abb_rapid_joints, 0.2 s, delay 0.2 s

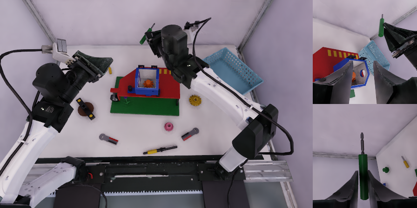R joints 38 98 93 -7 25 74, 446 -3 374, 96 23 -17, -7 -38 -92, 13. L joints -18 58 53 3 7 -46, 331 152 366, 91 -42 -1, -29 -63 72, 29. Camera -89 -10 837, 47 -2 -88, -2 -100 1
T_ROB_R: MoveAbsJ [38.5,97.7,92.9,-6.6,24.8,73.9], vmax, fine, tool0;
T_ROB_R: g_MoveTo 13.0;
T_ROB_L: MoveAbsJ [-17.6,57.5,53.4,2.8,7.1,-45.9], vmax, fine, tool0;
T_ROB_L: g_MoveTo 29.4;

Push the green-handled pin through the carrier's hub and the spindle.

T_ROB_R: MoveAbsJ [42.4,100.4,84.1,17.4,18.2,78.8], vmax, fine, tool0;
T_ROB_R: g_MoveTo 0.0;
T_ROB_L: MoveAbsJ [-17.6,57.6,53.4,2.3,7.1,-45.9], vmax, fine, tool0;
T_ROB_L: g_MoveTo 28.3;
